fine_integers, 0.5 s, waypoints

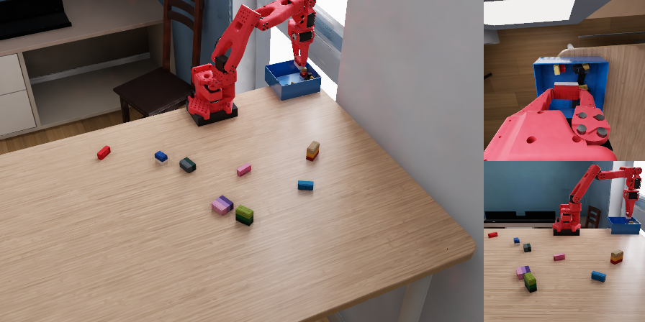R 248 48 72, 1 0 -100, -6 -100 0, 31. Camera -429 -1102 857, 32 70 -64, 91 -41 0
24811,4846,7196,31376,-994,123,3069

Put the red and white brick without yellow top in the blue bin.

24620,4997,5063,31344,-742,-122,0
